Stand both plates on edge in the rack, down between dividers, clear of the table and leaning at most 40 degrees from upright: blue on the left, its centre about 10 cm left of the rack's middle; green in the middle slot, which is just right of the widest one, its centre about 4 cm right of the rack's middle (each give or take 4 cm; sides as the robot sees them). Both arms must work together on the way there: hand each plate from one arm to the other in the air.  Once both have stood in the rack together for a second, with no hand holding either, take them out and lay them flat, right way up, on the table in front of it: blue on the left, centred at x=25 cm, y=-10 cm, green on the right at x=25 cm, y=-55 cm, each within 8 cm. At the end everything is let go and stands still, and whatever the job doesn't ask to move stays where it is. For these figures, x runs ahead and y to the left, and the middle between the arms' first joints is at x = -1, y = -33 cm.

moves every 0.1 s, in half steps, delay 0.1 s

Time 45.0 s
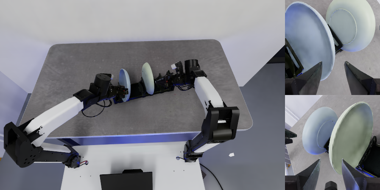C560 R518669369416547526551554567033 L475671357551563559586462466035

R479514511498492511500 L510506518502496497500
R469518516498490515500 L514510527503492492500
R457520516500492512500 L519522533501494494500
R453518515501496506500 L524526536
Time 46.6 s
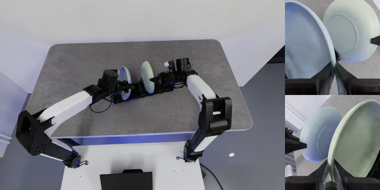C560 R509667374412542520544560567006 L483668366551561561586460468004

R506408494 L512418503
R507424493501498498495 L510434499
R506462475505496484495 L490476478496504518497
R506492457512496470495 L474506458497510531497
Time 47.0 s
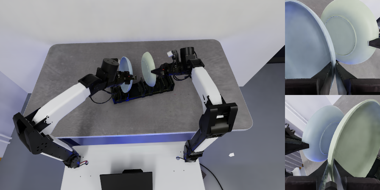C560 R510652372412543520544558569006 L485654366550561561586462467004

R508522434518496452495 L453536433498516548497
R510534424522496443495 L441544421500520557497
R515544420525496438495 L432552413501522562497
R521548421523496437495 L427554412500524564497
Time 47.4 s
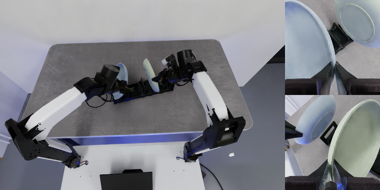C560 R511657357429567523556534575006 L475661351535576555590490457004

R525550426525496438495 L423560416500524564497
R527554427526498436495 L420564420501522562497
R530568436526498436495 L419580430501522562497
R534580446526500436495 L417588441502522560497
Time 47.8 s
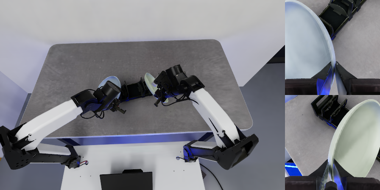C560 R515668340458585531558499581006 L462674335512585551579523443004

R536592457526502439495 L414596449503520559497
R536596461528502440495 L413594450504520557497
R537596467530502441495 L414592453504520557497
R541594469532502442495 L414590456506520555497
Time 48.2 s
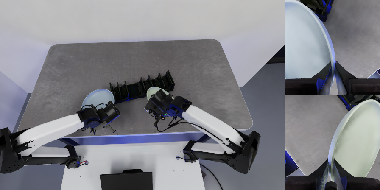C560 R521689329493591541547466582006 L445694324487585551556549433004

R543590473531502446495 L429576467505516545497
R541584476532502449495 L443562478505512534497
R529564492526504467495 L471546498506506518497
R516546505521504482495 L486536508504502509497
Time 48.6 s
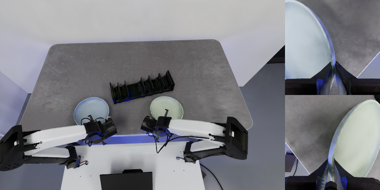C560 R528708322522583552529444577005 L434709318472580553537560429004

R504530517516504493495 L496526514
R500524519513502499495 L495520511
R500514519509502501495 L495510508
R500512512 L496502507
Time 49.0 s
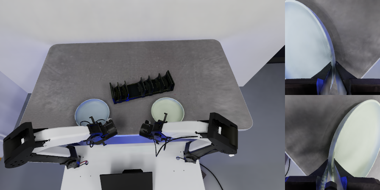C560 R529713324525579557530438573005 L435713320472580554537560429004

R500508504 L494498506
R500504500 L493498503
R499504497 L493498503
R499504497 L492498502
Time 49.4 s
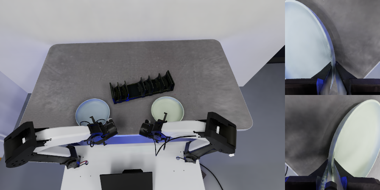C560 R529713325525578558530437572005 L435714320473580554537560429004

R499504497 L493496503
R499502497 L492496502
R500502496 L493496503
R500502496 L493496503
R499502497 L493496503
R500502496 L493496503
R499502497 L493496503
R500502496 L494496501
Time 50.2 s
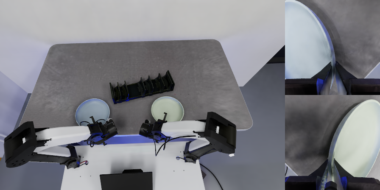C560 R529713325525578558530437572005 L434713320472579554537561430004

R500502496 L496498500
R499502497
R500502496
R500502496
R499502497
R499502497
R500502496
R500502496
R499502497
R500502496
R500502496
R500502496
R499502497
R500502496498498499519 L500500500500500500520
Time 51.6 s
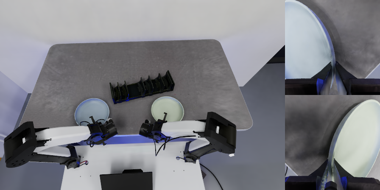C560 R529713325525578558530437572005 L434713320471579555536562430004

R499502497498498499519 L500500500500500500521
R502496501501500498515 L500496500500500500515
R503488507 L501494498
R498468496 L508478486
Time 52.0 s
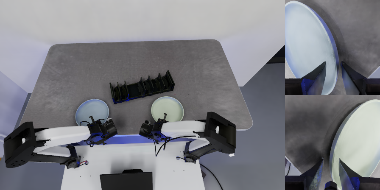C560 R528714324524580556530439574024 L434712321471577556536563431023

R493452484 L513464475
R492438476506500499540 L514450466497500498540
R495434474506502499540 L512444462496498500540
R501430484504504498540 L504442472496498500540
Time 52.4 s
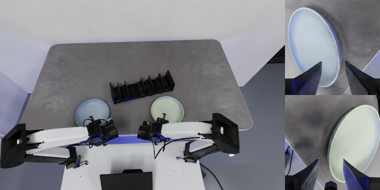C560 R525705319522580556529440574057 L437702317473577557535563431056

R507428497504504498526 L496442483494498501527
R510442504505502496514 L495454490494498501514
R508454505505500496500 L496466491494498501505
R506472506507500497500 L496486491494498501500
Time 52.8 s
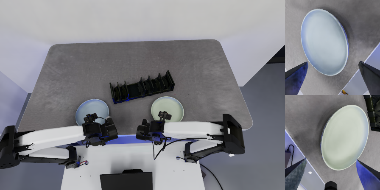C560 R525695318523580555530440574082 L437692316472577557536564432081

R503484507506500499500 L498498492
R503492507506500499500 L500504493
R503492507506500499500 L501504494
R503492507506500499500 L501504494
